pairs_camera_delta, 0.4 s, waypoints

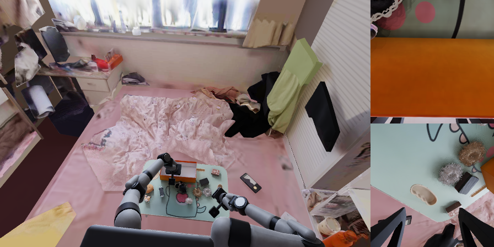R 195 435 1074, -15 36 92, -72 -68 15, 60. L -79 345 1304, -2 54 84, -100 -8 3, 50. Camera 1197, 2 -71 -71

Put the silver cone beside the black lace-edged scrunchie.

R: position x=+2 y=-2 z=+1 rotation rx=-0.6 ry=+0.0 rz=+0.4 grip=+1 | L: position x=+4 y=+15 z=+12 rotation rx=+0.2 ry=+0.4 rz=-0.7 grip=+1
